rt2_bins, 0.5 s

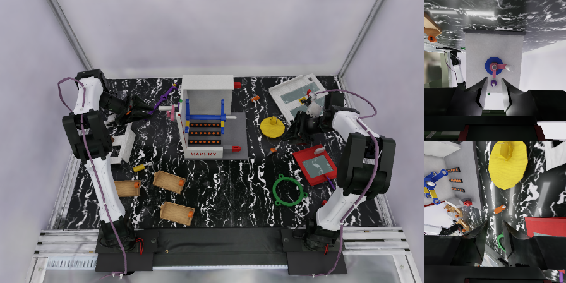R 349 -261 94, 35 57 -75, -3 -79 -61, 34. L 428 260 155, -1 -75 -66, 100 1 -3, 32. Camera -183 11 959, 52 1 -86, 0 -100 -1

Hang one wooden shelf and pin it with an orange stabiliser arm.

0 128 128 128 128 127 129 156 128 128 128 128 128 128 161
